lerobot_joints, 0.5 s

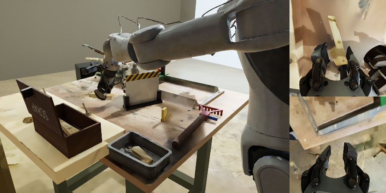R joints -115 62 73 -81 -23 -57 -31, 439 -394 199, 12 41 -91, 96 -28 0, 34. L joints 8 -72 -16 -42 12 39 -62, 640 232 57, 32 10 -94, 30 -95 0, 46. Camera -155 789 427, 64 -67 -37, -73 -69 0
{"right_j1.pos": -115.3, "right_j2.pos": 62.3, "right_j3.pos": 73.3, "right_j4.pos": -81.1, "right_j5.pos": -23.1, "right_j6.pos": -57.3, "right_j7.pos": -30.5, "right_grip.pos": 28, "left_j1.pos": 8.0, "left_j2.pos": -72.5, "left_j3.pos": -15.8, "left_j4.pos": -42.2, "left_j5.pos": 11.7, "left_j6.pos": 39.4, "left_j7.pos": -62.0, "left_grip.pos": 38}

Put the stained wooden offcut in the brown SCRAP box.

{"right_j1.pos": -115.3, "right_j2.pos": 62.3, "right_j3.pos": 73.3, "right_j4.pos": -81.1, "right_j5.pos": -23.1, "right_j6.pos": -57.3, "right_j7.pos": -30.5, "right_grip.pos": 28, "left_j1.pos": 7.1, "left_j2.pos": -68.4, "left_j3.pos": -18.1, "left_j4.pos": -48.5, "left_j5.pos": 15.6, "left_j6.pos": 36.8, "left_j7.pos": -67.2, "left_grip.pos": 0}
